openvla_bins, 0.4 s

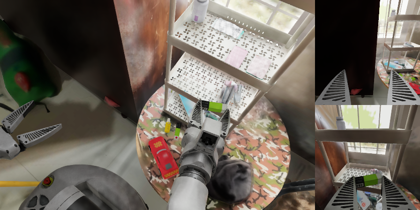R 161 11 665, 34 -59 73, 93 34 -16, 72. L -358 33 725, 57 -52 64, 79 55 -27, 119. Camera 1019, 0 -43 -90

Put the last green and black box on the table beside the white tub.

128 142 162 127 126 129 145 128 128 128 128 128 128 252
